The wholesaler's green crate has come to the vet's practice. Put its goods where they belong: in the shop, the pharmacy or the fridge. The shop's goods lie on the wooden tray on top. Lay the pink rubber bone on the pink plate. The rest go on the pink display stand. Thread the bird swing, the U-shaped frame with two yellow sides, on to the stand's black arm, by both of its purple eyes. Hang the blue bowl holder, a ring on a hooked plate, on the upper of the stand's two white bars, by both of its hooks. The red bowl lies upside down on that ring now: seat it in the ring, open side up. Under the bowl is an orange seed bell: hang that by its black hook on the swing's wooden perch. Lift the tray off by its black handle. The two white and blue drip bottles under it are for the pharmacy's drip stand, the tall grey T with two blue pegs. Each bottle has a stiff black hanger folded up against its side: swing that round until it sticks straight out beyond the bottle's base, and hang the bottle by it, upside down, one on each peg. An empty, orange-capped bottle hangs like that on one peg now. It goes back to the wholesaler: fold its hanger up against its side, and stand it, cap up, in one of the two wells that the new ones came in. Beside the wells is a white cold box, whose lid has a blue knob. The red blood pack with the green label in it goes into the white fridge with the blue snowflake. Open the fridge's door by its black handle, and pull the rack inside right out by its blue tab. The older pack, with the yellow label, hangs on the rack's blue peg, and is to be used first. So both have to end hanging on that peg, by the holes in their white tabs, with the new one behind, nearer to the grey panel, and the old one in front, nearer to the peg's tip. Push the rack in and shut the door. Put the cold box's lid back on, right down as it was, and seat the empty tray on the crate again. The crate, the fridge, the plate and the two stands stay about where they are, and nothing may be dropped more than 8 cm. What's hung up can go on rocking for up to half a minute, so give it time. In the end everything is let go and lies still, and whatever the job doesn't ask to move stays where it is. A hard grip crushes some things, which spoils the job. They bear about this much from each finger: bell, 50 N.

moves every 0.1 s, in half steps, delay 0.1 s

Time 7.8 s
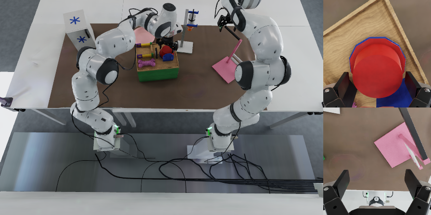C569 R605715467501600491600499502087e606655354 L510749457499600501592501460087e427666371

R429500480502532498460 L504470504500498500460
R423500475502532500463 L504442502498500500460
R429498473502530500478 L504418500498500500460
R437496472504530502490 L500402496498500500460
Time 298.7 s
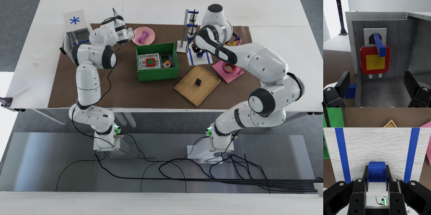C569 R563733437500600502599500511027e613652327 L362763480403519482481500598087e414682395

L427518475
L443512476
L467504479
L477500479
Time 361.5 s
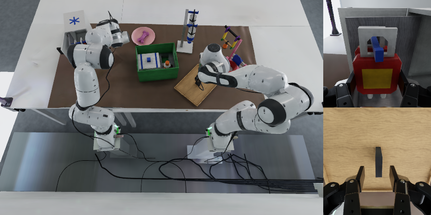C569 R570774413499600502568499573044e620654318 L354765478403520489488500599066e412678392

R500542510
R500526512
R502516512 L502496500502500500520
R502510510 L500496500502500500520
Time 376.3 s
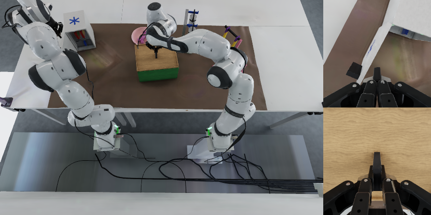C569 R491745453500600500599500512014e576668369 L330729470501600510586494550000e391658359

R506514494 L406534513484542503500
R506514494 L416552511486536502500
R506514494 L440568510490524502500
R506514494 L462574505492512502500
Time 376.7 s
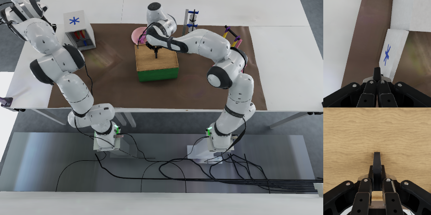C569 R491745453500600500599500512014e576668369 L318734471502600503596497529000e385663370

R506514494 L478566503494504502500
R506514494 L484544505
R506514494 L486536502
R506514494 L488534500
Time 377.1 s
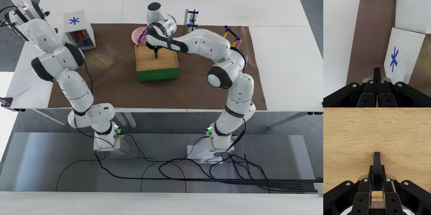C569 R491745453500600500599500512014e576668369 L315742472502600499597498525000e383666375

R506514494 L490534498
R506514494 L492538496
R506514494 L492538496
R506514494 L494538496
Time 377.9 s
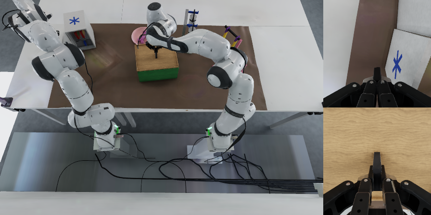C569 R491745453500600500599500512014e576668369 L315748473502600499597498525000e383667376

R506514494 L496518494
R506514494 L496516496
R506514494 L496516496
R506514494 L496514494
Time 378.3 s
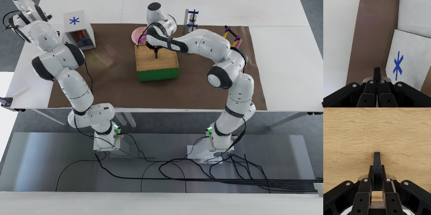C569 R491745453500600500599500512014e576668369 L314749473502600499597498525000e383667376

R506514494 L498508494
R506514494 L500502494
R506514494 L502496496
R506514494 L502494496
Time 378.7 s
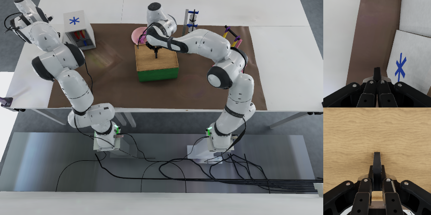C569 R491745453500600500599500512014e576668369 L314751473501600500597499526000e383667376

R506514494 L502494496
R506514494 L502494496
R506514494 L502496496
R506514494 L502498496
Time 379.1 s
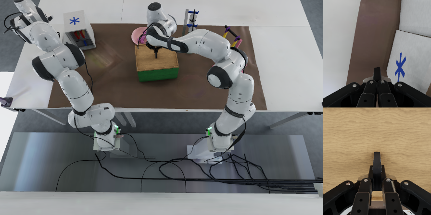C569 R491745453500600500599500512014e576668369 L314751472501600500597499526000e383667376

R506514494
R506514494
R506514494
R506514494
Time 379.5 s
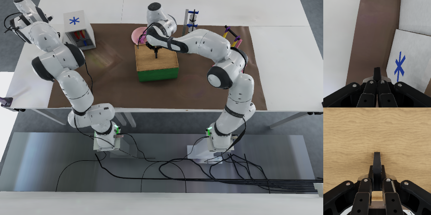C569 R491745453500600501599500512013e576668369 L314751472501600500597499526000e384666375

R506514494
R502506498 L524500487
R500500500500500500490 L551500474
R500500500500500500537 L577498471
R500500500500500500537 L593494471
R500500500500500500537 L599492480
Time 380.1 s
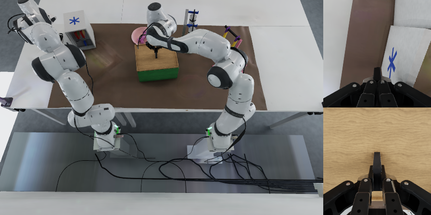C569 R491745454500600501599500512018e576668369 L321751470502600500597499526000e386664372

R500500500500500500526 L600494492
R502500500500500500515 L596498509
L591502523
R502470498 L575504535
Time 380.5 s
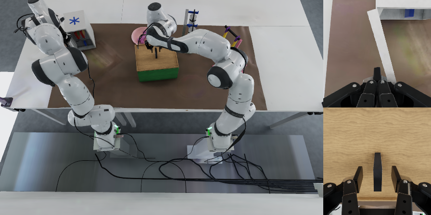C569 R491745454500600501599500512050e576668369 L336750470502600500597498526000e391660366

R502438500 L560502542
R502412498 L546502544
R514394494500500500538 L536502555
R524390489498500500538 L528500569
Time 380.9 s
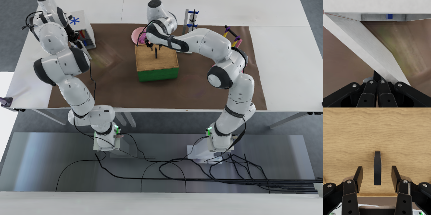C569 R491739454499600501599500512051e577668368 L347750474502600500597498526000e393660366

R526408487498500498537 L518502569
R545428480498500498525 L513502578
R561444478498500500513 L507504582
R581458471 L503504578
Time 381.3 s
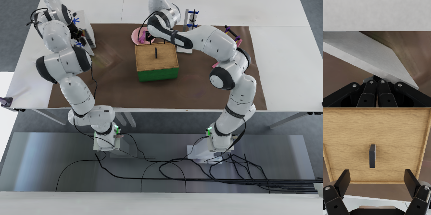C569 R496726454500600503599500512088e580665365 L352750482501600502597499525000e394662370

R597468463 L501504574
R602474454 L498504568
R602476448494502502500 L498502562
R598478446494502504500 L498502550
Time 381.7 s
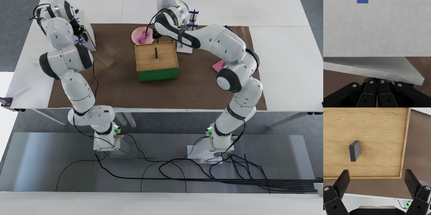C569 R508722452502600503599498512088e585661360 L352750488499600501597500525000e394665375

R594480447494502506500 L497502538
R592480449496500506500 L499502528
R592480449496500506500 L499502522
R584482451496502506500 L501502520
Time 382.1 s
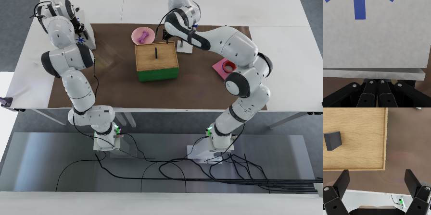C569 R522719448503600502599497512088e593656351 L352750491499600501597501525000e393667379

R574484453496502508500 L497502520
R561486458496502508500 L495498520
R537490467496500508500 L497496516
R529492471498500508500 L496498512
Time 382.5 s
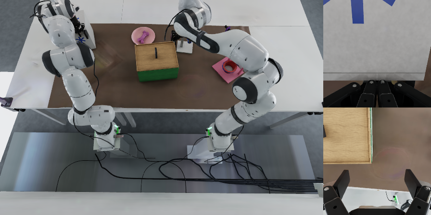C569 R535717444503600502599497512088e599653343 L353750492501600498597499526000e393668381

R523492475498500508500 L496498512
R521492477496502508500 L496498512
R521490477496502508500 L496498512
R519490477496502508500 L496498512
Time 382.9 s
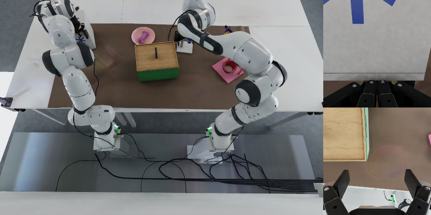C569 R538716443503600502599497512088e601653340 L353750492501600498597499526000e392669381

R517490477496502508500 L496498512
R517490477496502506500 L496498512
R517490477496500506500 L496498512
R511490478496500506500 L496498512
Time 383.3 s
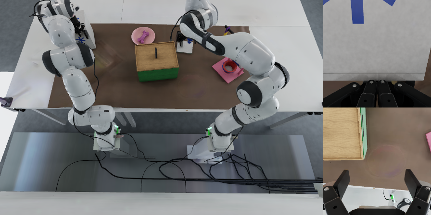C569 R541716442503600502599497512088e602653338 L353750492502600498597499526000e392669381

R507492478496500506500 L496498512
R503492480496502506500 L496498512
R501492480496502506500 L496498512
R501492482496502506500 L496498512
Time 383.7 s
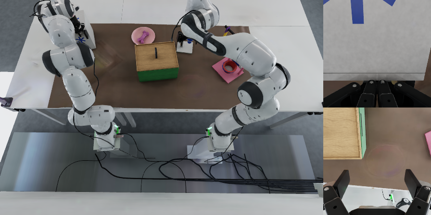C569 R542716442503600502599497512088e603653337 L353750492502600498597499526000e392669381

R501492482496502506500 L496498512
R501494484496502506500 L496498512
R502496488 L496498512
R502498492 L496498512
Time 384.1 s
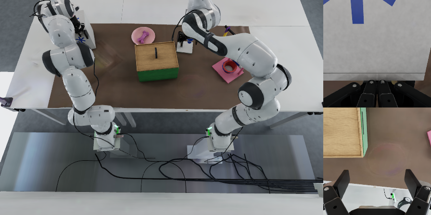C569 R542715440500600501599500512088e603652336 L353750492502600498597499526000e392669381

R500500496 L496498512
L496498512
L496498512
L496498512
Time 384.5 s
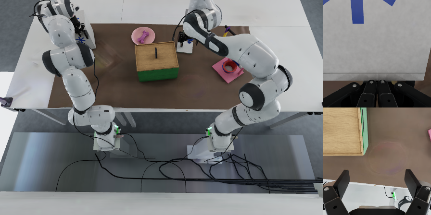C569 R542715439500600500599500512088e604652336 L353750492502600498597499526000e392669381

L496498512
L496498512
L496498512
L496498512
L496498512
L496498512
L496498512
L496498512
L496498512
L496498512
L496498512
L496498512
L496498512
L496498512
L496498512
R500498502 L496498512
R500498502 L500458498
R500498502 L503418482
L511394466506502502540
L518380449506502502540
L527390429504500502540
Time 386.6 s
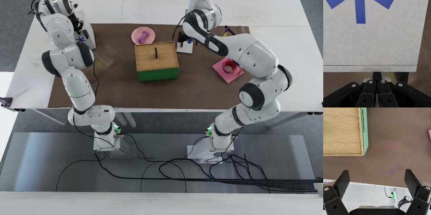C569 R542715439500600501599500511088e604652336 L353741491502600499597498526016e393667378

L533406415502500504540
L541426406500502504540
L544442398500502506540
L544452398498502506535
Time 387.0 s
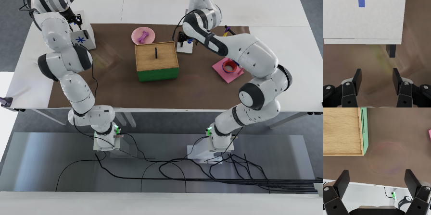C569 R542715439500600501599500511088e604652336 L358728484503600500596497526067e394662370

L541460402500502506522
L535466411500502506509
L523478427500502506500
L520484435500502506500
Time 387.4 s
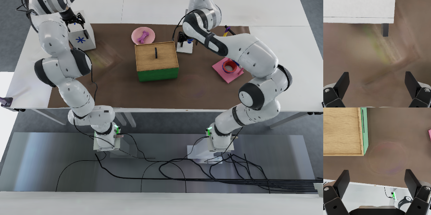C569 R542715439500600501599500511088e604652336 L362723476504600500596496527089e396658362

L516488441500502508500
L516488443500502508500
L516486445500504508500
L516486447500504506500
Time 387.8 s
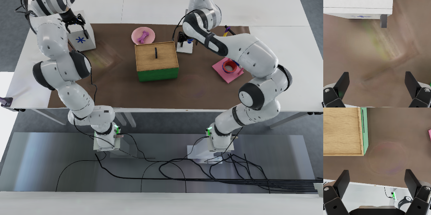C569 R542715439500600501599500511088e604652336 L364721472504600500596497527089e396656357

L514486447500502506500
L512486450500502506500
L512486450500502508500
L510490456500502508500
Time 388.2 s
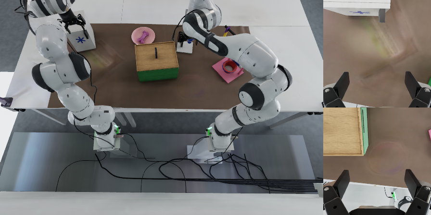C569 R542715439500600501599500511088e604652336 L365720470504600500596496527089e396656355

L509494460500502508500
L507496464500502508500
L505498464500504508500
L505496466500504508500
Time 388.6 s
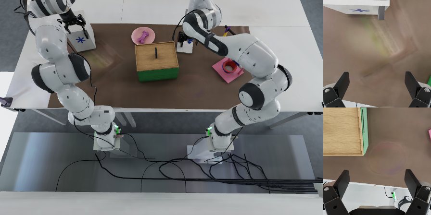C569 R542715439500600501599500511088e604652336 L366719469503600500596497527089e397655353

L507496468
L505498476
L501504482
L498508494
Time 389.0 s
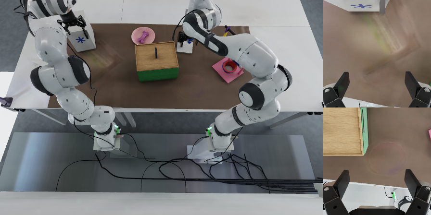C569 R542715439500600501599500511088e604652336 L367718465500600499597500525089e397654350

L496508502
L496506508
L496502508
L498500508
